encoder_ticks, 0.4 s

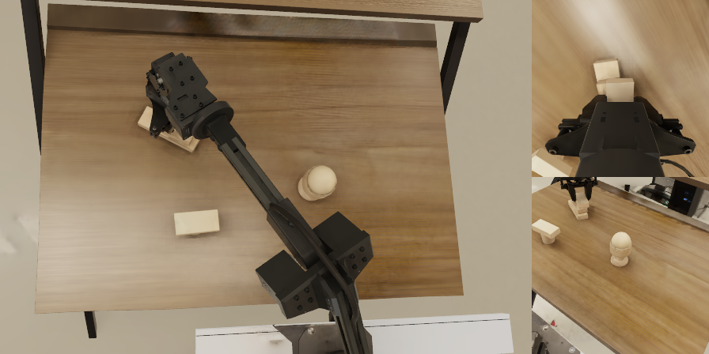R joints 31 42 -27 1 74 -24, 390 221 48, 2 0 -100, 80 -59 1, 29. Camera 157 245 777, 18 -20 -96, -7 -98 19
2400,2527,1736,2060,2890,1774,29

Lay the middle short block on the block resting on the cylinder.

2415,2463,1800,2059,2890,1759,19
